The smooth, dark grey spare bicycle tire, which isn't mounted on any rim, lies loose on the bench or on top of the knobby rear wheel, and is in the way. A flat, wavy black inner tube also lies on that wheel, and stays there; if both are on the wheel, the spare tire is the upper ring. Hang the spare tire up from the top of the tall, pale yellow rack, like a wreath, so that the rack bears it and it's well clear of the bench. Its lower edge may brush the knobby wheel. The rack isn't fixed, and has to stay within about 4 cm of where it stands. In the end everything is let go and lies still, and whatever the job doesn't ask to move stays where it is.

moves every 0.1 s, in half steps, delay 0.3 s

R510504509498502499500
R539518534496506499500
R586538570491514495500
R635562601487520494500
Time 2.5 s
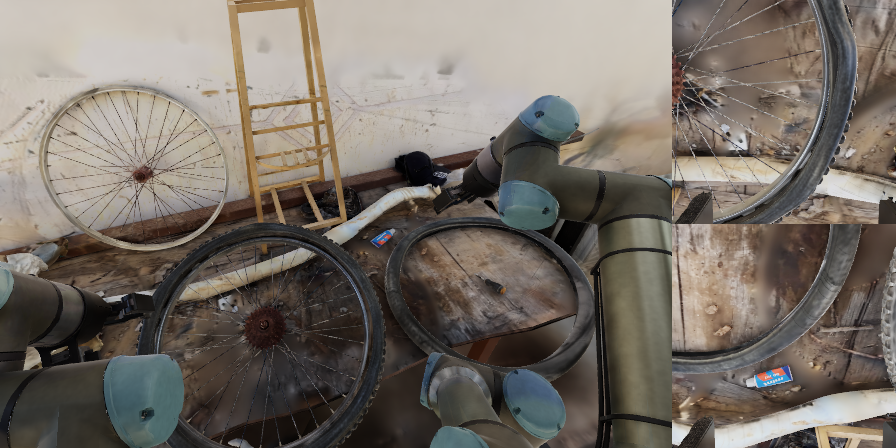C541 R566621401481588544409501459087 L402621328482587546408501461088

R680588618482524492500
R720614618479528493500
R752642604477532494500
R668598559484520497500
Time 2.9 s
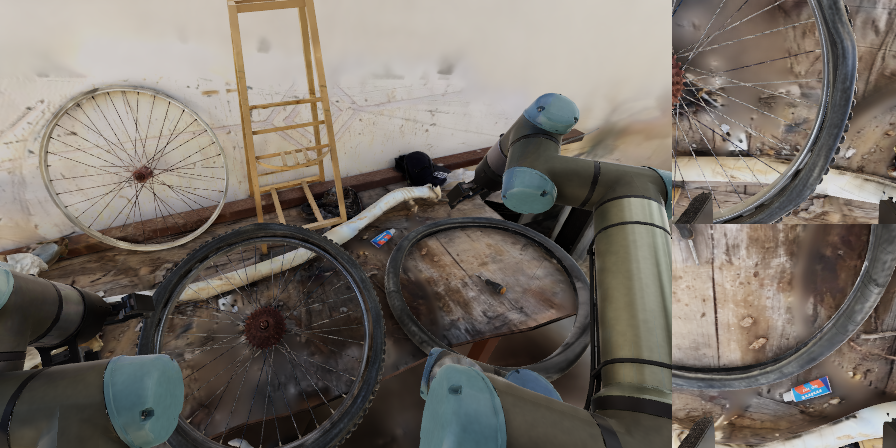C541 R587631417489592539405502469087 L402621328482587546408501461088

R679614540482520496500
R709642524480524498500
R684628518482522498500
R675630494483520501500
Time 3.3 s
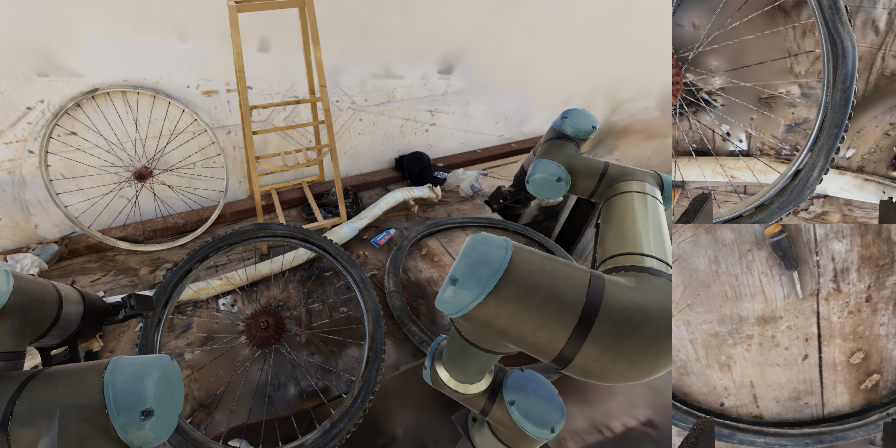C541 R620650430497596529402502483087 L402621328482587546408501461088

R685652474481520500500
R662636473483520501500
R635628460485516501500
R631632446487518502500
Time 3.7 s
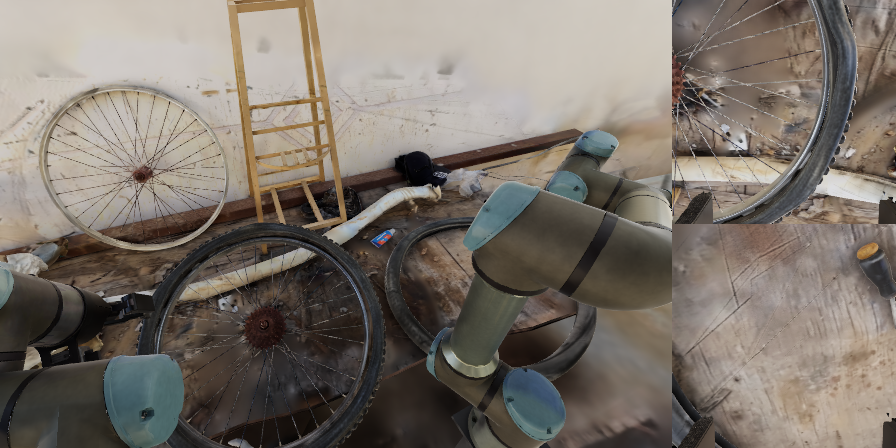C541 R660679431501599516400501498087 L402621328482587546408501461088

R657668425482520505500
R612626436486516504500
R567580457491508503500
R528534480
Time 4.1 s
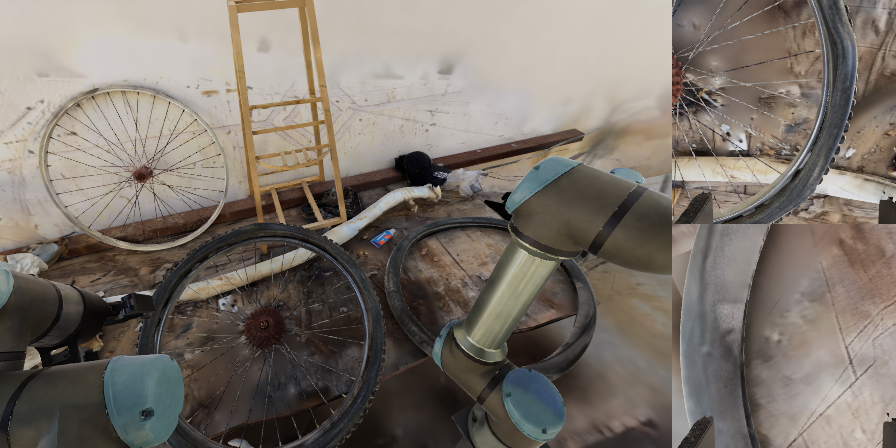C541 R686705422501600506400500510087 L402621328482587546408501461088

R508508496
hold
hold
hold
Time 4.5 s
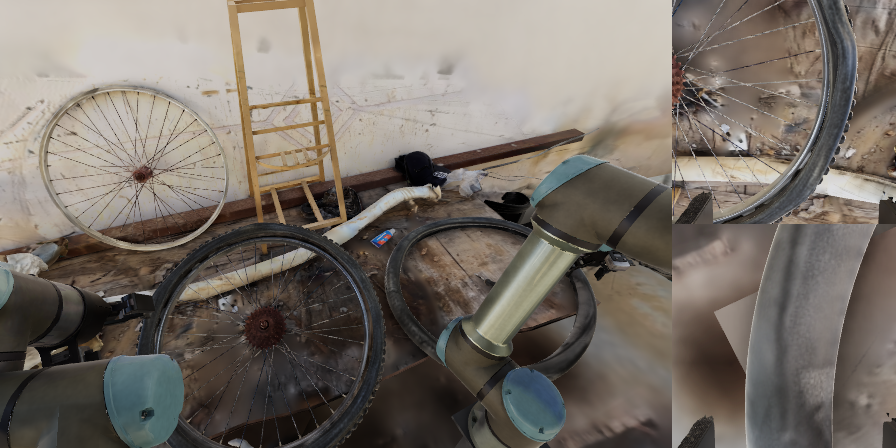C541 R694715416500600502401499513087 L402621328482587546408501461088

hold
L504498508
L512496529498504499500
L526492563495508496500
L544490598491512495500
L565490629489514494500
L586498655485518495500
L611508675483520494500
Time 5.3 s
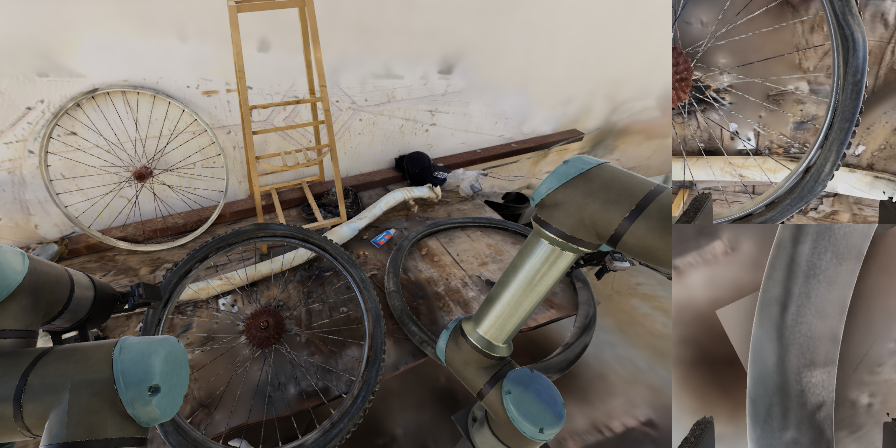C541 R694715417500600502401499513087 L406620338485589544406502465088

L637524692481522494500
L663542696481522494500
L688564696478524495500
L714586688478524497500
